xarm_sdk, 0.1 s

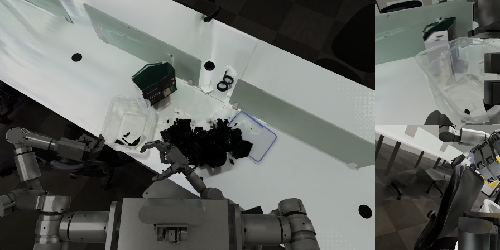R 247 122 287, -42 87 -26, -91 -39 17, 117, tips -60 -31 151, -98 -163 147, -74 -184 143, -6 -90 63. L 367 434 275, 78 1 -62, 2 -100 1, 44, tips -58 83 128, -64 133 124, -41 159 128, -11 105 32. Camera 46 -25 1348, 35 -1 -94, 2 -100 1
right.set_servo_cartesian([247.5, 121.7, 287.2, 146.6, 71.9, -98.9])
right.set_gripper_position(800)
right.move_thumb(-60.1, -30.9, 151.3)
right.move_index(-97.9, -162.6, 146.9)
right.move_middle(-74.3, -183.8, 143.3)
right.move_ring(-5.8, -90.1, 63.3)
left.set_servo_cartesian([366.6, 434.1, 274.7, 179.4, -51.4, 1.9])
left.set_gripper_position(292)
left.move_thumb(-57.7, 83.1, 127.9)
left.move_index(-63.6, 133.1, 123.6)
left.move_middle(-41.1, 158.6, 128.2)
left.move_ring(-11.2, 105.0, 32.2)

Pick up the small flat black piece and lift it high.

right.set_servo_cartesian([235.6, 74.9, 219.5, 154.4, 62.1, -97.1])
right.set_gripper_position(825)
right.move_thumb(-59.8, -31.4, 151.1)
right.move_ring(-5.7, -90.3, 63.9)
left.set_servo_cartesian([366.6, 434.3, 274.6, 179.4, -51.3, 1.9])
left.set_gripper_position(297)
left.move_thumb(-57.6, 84.0, 127.1)
left.move_index(-63.2, 132.3, 123.3)
left.move_middle(-41.1, 158.5, 128.2)
left.move_ring(-11.1, 105.0, 32.3)
